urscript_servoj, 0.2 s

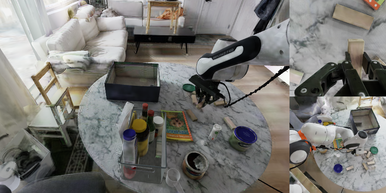R joints 11 41 -32 -99 30 134 58, 643 -194 63, 2 1 -100, 100 -6 2, 25. Camera 369 454 597, 59 -51 -63, -63 -78 5
servoj([0.1933, 0.7108, -0.5556, -1.7253, 0.5261, 2.3309, 1.0073])
rq_move(183)

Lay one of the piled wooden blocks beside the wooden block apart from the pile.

servoj([0.2162, 0.6880, -0.5776, -1.7520, 0.4996, 2.3124, 1.0222])
rq_move(255)
